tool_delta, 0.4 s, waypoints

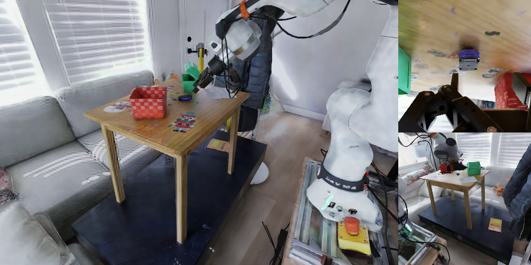R -16 302 880, -69 73 -2, 2 -1 -100, 68. Camera 366, 0 52 85, 100 -1 0

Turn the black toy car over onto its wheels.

R514483549498504497499
